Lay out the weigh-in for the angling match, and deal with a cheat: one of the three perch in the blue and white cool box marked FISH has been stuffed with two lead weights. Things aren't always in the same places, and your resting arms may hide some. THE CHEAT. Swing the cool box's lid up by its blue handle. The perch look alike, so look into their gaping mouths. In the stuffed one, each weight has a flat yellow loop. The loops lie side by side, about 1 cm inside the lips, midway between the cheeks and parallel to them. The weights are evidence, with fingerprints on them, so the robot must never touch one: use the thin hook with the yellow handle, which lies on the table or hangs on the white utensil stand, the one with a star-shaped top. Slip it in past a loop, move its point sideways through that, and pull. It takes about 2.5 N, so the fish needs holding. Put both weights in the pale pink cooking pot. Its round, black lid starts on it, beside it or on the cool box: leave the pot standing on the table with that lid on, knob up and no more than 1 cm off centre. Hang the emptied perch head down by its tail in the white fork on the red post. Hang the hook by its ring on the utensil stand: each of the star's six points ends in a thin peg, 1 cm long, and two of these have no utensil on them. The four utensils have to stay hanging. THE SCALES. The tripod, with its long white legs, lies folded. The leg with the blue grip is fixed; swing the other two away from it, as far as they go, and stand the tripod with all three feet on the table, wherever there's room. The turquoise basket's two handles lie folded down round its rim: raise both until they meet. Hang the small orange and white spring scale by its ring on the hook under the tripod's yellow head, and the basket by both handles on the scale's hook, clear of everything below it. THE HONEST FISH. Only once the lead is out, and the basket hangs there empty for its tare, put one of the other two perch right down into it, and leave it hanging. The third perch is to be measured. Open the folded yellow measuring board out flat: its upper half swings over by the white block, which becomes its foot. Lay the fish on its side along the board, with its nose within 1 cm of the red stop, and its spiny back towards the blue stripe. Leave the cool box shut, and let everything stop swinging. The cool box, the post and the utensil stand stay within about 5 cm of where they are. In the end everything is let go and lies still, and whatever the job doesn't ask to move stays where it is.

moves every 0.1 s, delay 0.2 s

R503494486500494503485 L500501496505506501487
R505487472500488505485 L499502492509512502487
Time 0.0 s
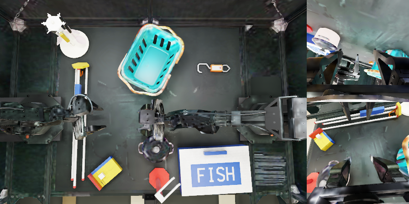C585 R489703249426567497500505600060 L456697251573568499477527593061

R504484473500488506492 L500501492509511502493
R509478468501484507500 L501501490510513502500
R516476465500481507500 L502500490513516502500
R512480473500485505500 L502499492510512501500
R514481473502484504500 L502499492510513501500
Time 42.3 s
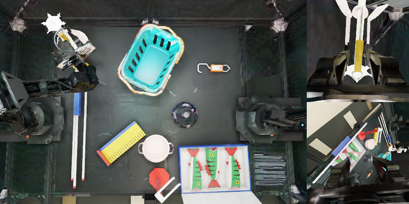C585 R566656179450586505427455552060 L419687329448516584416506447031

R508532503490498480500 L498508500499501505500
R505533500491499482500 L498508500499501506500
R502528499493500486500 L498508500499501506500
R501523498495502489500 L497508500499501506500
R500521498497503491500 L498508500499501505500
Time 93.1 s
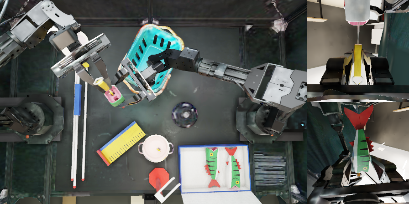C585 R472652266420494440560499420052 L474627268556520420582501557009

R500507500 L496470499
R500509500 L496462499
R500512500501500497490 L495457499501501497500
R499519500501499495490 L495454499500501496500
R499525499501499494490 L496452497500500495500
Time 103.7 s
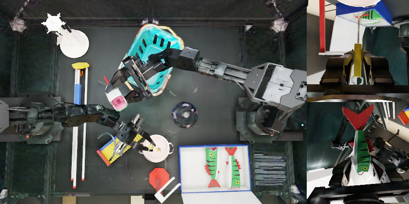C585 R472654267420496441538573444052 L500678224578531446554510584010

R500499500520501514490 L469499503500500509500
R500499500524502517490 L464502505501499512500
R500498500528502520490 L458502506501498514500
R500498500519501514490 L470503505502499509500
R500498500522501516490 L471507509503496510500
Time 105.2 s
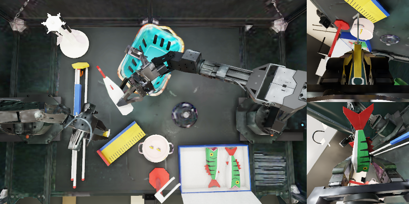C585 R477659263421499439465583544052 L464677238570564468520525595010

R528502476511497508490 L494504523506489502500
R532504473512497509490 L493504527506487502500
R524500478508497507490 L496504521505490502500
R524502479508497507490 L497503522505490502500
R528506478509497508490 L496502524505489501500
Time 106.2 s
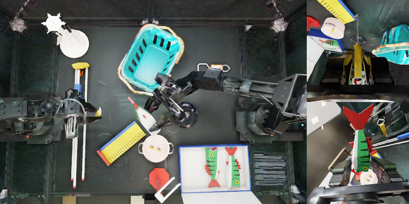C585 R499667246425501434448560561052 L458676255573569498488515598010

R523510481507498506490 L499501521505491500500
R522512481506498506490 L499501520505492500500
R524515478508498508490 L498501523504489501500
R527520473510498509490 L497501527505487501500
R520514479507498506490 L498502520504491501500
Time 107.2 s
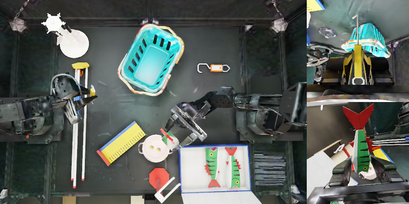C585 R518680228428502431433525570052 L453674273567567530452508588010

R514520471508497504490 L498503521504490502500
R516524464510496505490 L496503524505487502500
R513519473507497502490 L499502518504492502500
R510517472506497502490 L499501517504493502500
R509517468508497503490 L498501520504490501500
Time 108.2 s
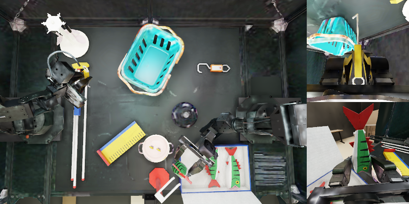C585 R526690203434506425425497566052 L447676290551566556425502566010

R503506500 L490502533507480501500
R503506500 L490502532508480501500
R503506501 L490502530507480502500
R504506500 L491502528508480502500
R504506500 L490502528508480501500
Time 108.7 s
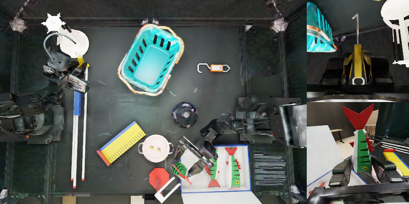C585 R526690204433506426425497567052 L441677303528561574407498537010

R503506500 L490503526508481501500
R504506500 L489503525508480501500
R504506500 L489504524509480501500
R503506500 L489504522510480501500
R503506500 L489505520510481502500
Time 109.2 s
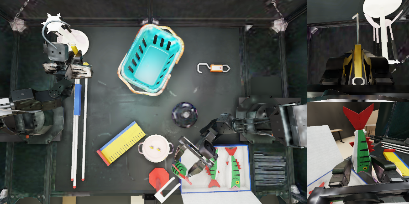C585 R526690204433506426425497567052 L434679313501554584400497503010

R504506500 L489506518510481502500
R504506500 L489507516510481502500
R503506500 L489508514511481502500
R503506500 L493505510507489502500
R504506500 L494505508507490503500
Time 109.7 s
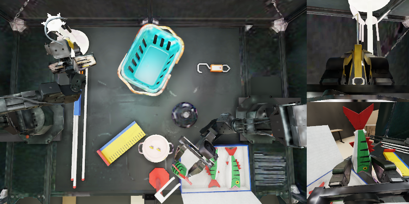C585 R526690204433506426425497567052 L428682320472542587405499470010

R504506500 L494506507507489502500
R503506500 L493507506507489503500
R503506500 L496505504505494502500
R504506500 L497504504504495502500
R504506500 L496505504504494502500
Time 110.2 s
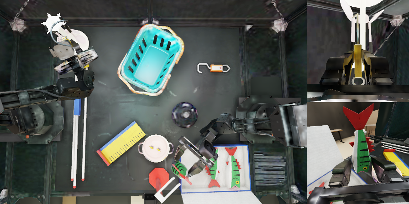C585 R526690204433506426425497567052 L425684323457533584411500454010

R503506500 L495506503505492502500
R503506500 L494506503506492502500
R504506500 L495506503505494503500
R504506500 L497504502502497502500
R503506500 L500502502
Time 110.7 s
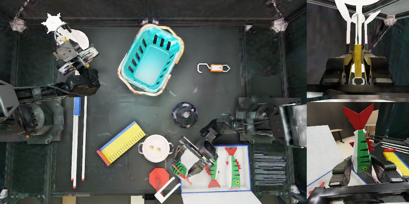C585 R526690204433506426425497567052 L422687324447527581417502445010

R503506500
R504506500
R504506500
R503506500
R503506500
R504506500
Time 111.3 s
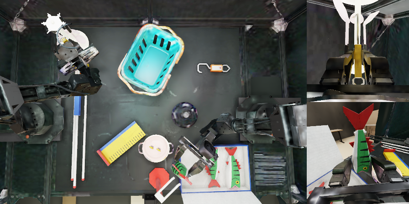C585 R526690204433506426425497567052 L422687324446526580417502444010

R504506500
R503506500
R503506500
R504506500
R504506500
R502503500 L498500503499500499500
R501501500500500499490 L496499507498500499500
L494499510497500498500
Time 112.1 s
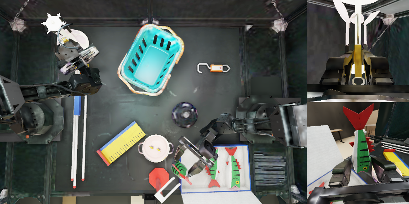C585 R526690204433507426426497567052 L422687324446526580417501444010

L494498510497500497500
R499502497 L495498509498500498500
R497504495 L495498508
R495505493 L495498508
R495506492500499498490 L495498507
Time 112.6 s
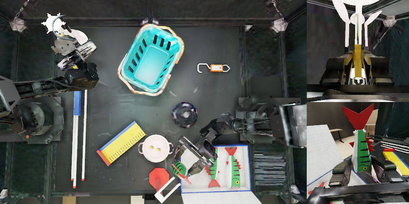C585 R525690204433507426426497567052 L420688328446530579417501444010

R496505494 L496498505
R496505495 L496498505
R496504495 L495498505
R498504495 L496498504
R499503496 L497500502
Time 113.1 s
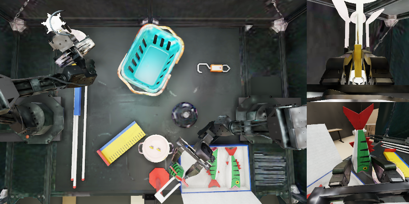C585 R523691202433507426426497567052 L418687331447530579417502444010

R500503497 L498503500
R500503498 L498502500
R501503498 L498502500
R501503498 L498502499
R501503498 L498502499
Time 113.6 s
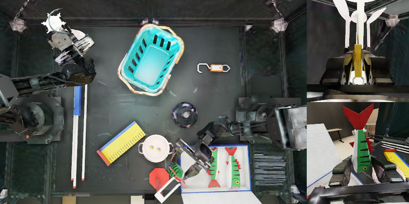C585 R523691201433508426426497567052 L418687332447530579417502444010

R500503498 L498502499
R501503498 L498502499
R500502498 L498502499
R500502498 L499501499
R500502498
R500501498
R500501498
hold
R501502499
R501502499
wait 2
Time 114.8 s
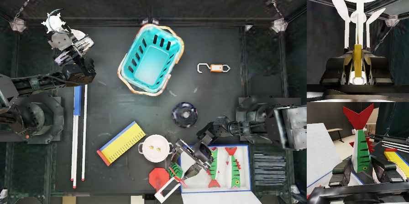C585 R523692201433508426426498567052 L418688332447530579417502444010

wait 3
L500500500500500500521
L500500500500500500521
L500500500500500500514
hold
hold
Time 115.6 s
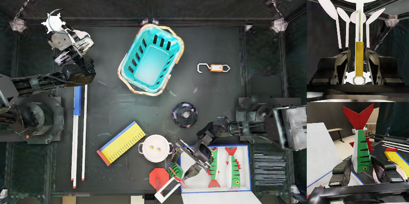C585 R523692201434508426425498567052 L418688332447530579417502444029

hold
hold
R497499498 L506496490
R494498495 L513493480
R492499493 L518490474
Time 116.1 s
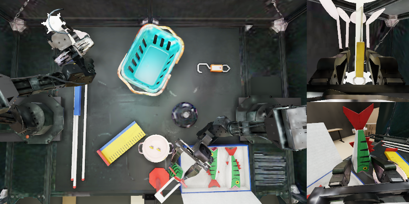C585 R523692201434508426425498567052 L417688331446530578418502443030

R493500493 L519489476
R494501494 L517489481
R496501497 L510492489
R494502495 L507494495
R492503494 L504495499
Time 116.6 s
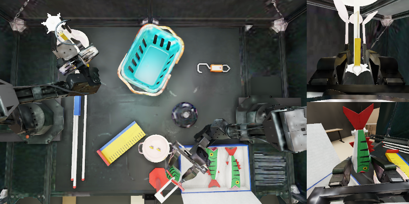C585 R520692198434508426425498566052 L423686322446530579418500443030

R494502494 L505496500
R495503495 L505496500
R494502496 L504497500
R493503495 L504496500
R494502496 L504496500
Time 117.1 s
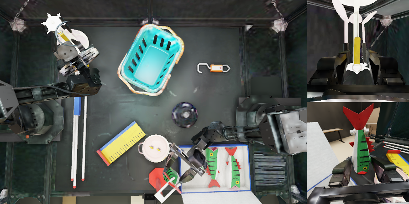C585 R518693196434508426425498566052 L423685322446530578418500443030

R495503496 L505496500
R495504496 L504497500
R496502497 L504496500
R498501498 L505496500
L504496500
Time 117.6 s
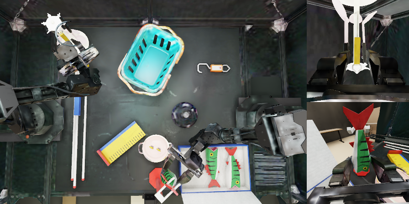C585 R516694194434508426425498566052 L423685322446530578418500443030

L504496500
L505496500
L505496500
L505496500
L505496500
L505496500
L503497500
L503498500
L502499500
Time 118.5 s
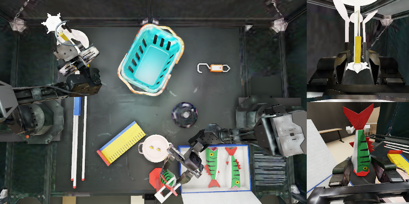C585 R515694194433508426425498567052 L424685322446530579418501443030

hold
hold
R500500500500500500514
R500500500500500500509
R500500500500500500507
hold
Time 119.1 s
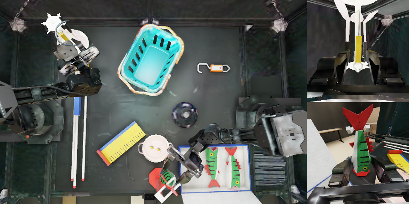C585 R515694194433508426425498567056 L424684322446530579418501443030

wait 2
R510499510
R520498521
R525499532502500499500
R523499541504501497500
R516500532503501497500
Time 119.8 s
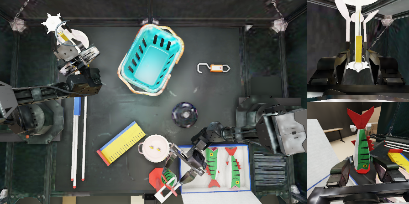C585 R520694199435509425425498566059 L424684322446530579418501443030

R513504532506500493500
R512508535509499490500
R511508538510500490500
R511509540510501490500
R514511539511500488500
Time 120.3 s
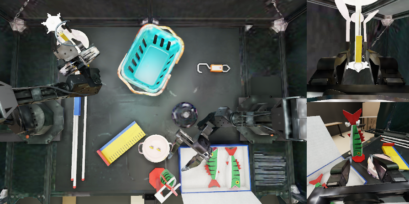C585 R525695213436522426424498565059 L424684322446530579418501443030

R513510537511501489500
R513510539511501490486
R513509540511500490486
R511508538511500490492
R511508539511501490500
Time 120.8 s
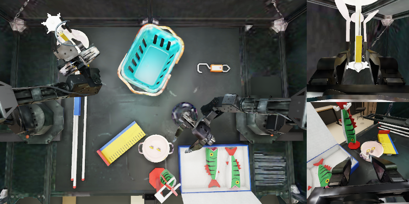C585 R530699228443543430423501564047 L424684322446530579418501443030

R512508538511500490500
R511507538511501491500
R506505527507501495500
R505504522506501496500
R506504520505501495500
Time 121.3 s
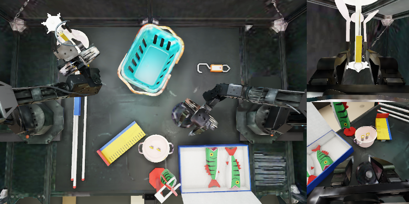C585 R535702243450560437423502563046 L424684322446530579418501443030

R506503521505501495500
R505502519505502496500
R504502517504502497500
R503501514503502498500
R502501513503501498500
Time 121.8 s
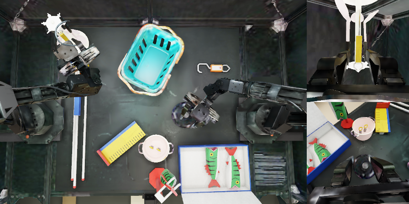C585 R537704249455567441422503563046 L424684322446530579418501443030

R502501513503502498500
R502501513503502498500
R502501512502502498500
R501500509
R500499506
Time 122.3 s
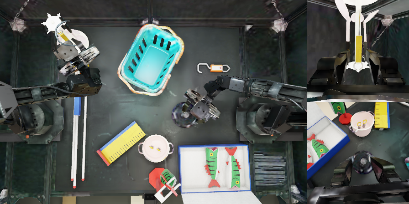C585 R538705252457571444422502563046 L424684322446530579418501443030

R499499505
R499499505
R499499504
R500499504
R500499504
R500499504
R499500504
R499500504
R500499503
R500499503
R500500504
R500500503
R500500503
R500500502
R500500502
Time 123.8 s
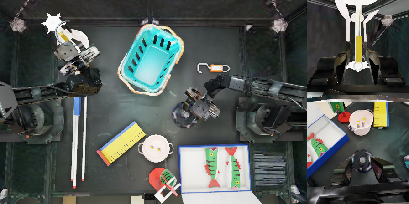C585 R538705253457571444423503563046 L424684322446530579418501444030

R500500502
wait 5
R498508504
R497515507
R498515507
R498515503
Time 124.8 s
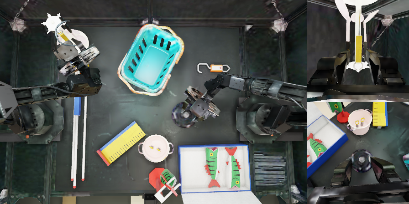C585 R538707255456571445423502564046 L424684322446530579417501444030

R498514500
R498514498
R499512497
R500512496
R501511495
